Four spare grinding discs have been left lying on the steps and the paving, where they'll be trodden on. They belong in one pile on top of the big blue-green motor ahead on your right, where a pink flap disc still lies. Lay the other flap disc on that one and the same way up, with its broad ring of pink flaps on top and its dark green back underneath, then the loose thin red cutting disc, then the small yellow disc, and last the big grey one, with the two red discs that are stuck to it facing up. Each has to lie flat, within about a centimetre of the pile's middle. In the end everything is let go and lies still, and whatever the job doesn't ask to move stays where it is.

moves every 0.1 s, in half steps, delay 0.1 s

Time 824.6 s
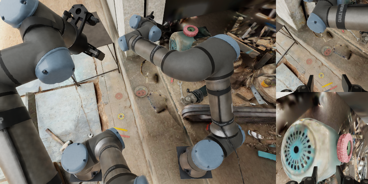C559 R552692470571560536555420525035 L464619358528587541583499445051

R323608409486510535506
R331626412486510533508
R334640413486510533506
R338646415486510533509
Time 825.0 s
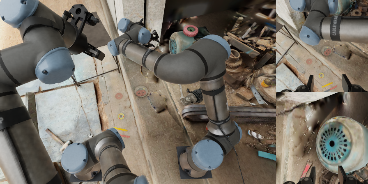C559 R530704459562572530567431526041 L464619358528587541583499445051

R340650416486510535507
R342652417486510535509
R342652417488510536507
R342652417488510536509
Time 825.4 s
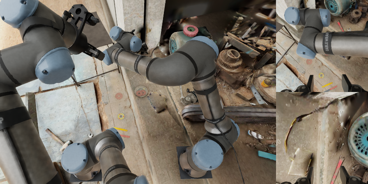C559 R511721449552582523578443527048 L464619358528587541583499445051

R342652417488508536507
R343652415486508535508
R343654415486508535506
R344656415486510535509
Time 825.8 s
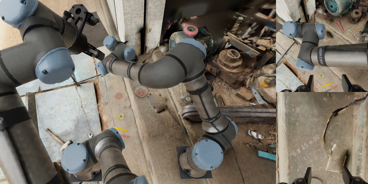C559 R491739439539590517587457526055 L464619358528587541583499445051

R348658417485510537507
R364672421485510537509
R379682425485510537508
R408690435486510535509
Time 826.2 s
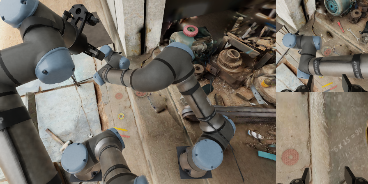C559 R473758430525596510593473525062 L464619358528587541583499445051

R433696443486508533506
R454684453488508530507
R471672460489508528505
R482646469491506522505
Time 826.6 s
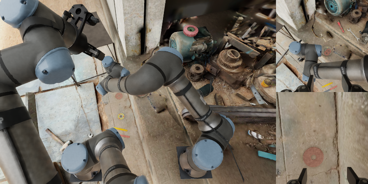C559 R463780423511599504597488522069 L464619358528587541583499445051

R490626477492506520500
R495596481494504515500
R497574486495504511500
R499548491497502507500
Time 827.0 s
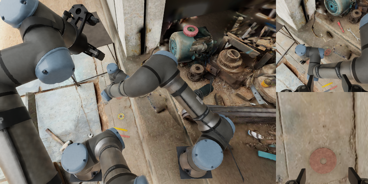C559 R461795420503600501598497520073 L464619358528587541583499445051

R502530494
R503518497
R505512498
R504508500
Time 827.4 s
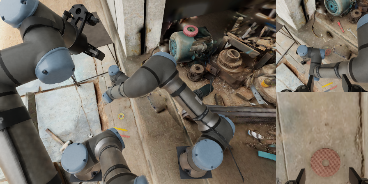C559 R461799419500600500598500520073 L464619358528587541583499445051

R504508500
R504506500
R504506500
R504506500
R504506500
R504506500
R503504499
R503504499
hold
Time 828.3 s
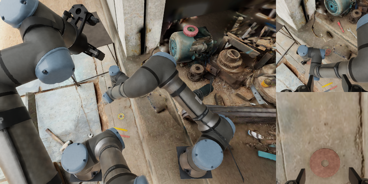C559 R461800419500600500598500520073 L464619358528587541583499445051

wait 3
R497514501
R497528501
R497542503
R494550504
R494548504
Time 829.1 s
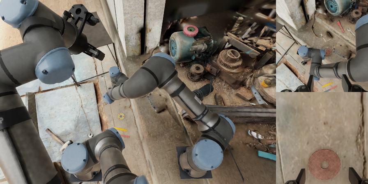C559 R461803419500600500598500520073 L464619358528587541583499445051

R495544502
R497530503
R497520501
R497510501
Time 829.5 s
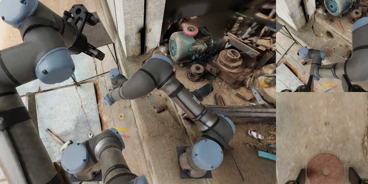C559 R461809419500600500598500520073 L464619358528587541583499445051

R497504501
hold
hold
hold
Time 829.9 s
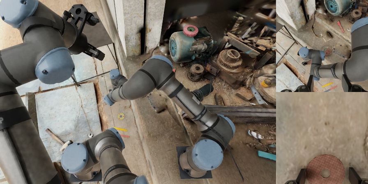C559 R461810419500600500598500520073 L464619358528587541583499445051

hold
R497498501500500500479
R500500500500500500479
R500500500500500500479
hold
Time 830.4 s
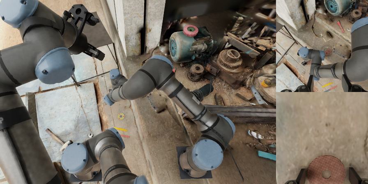C559 R461810419500600500598500520070 L464619358528587541583499445051

R500500500501500498487
R501500498501500498489
R501500498501500498489
R501500498500500500489
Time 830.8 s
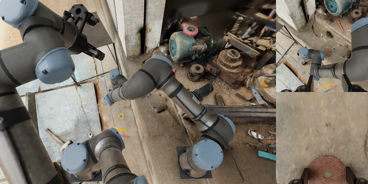C559 R461809419500600500598500520064 L464619358528587541583499445051

hold
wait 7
R502488501
R502474501
R503440503
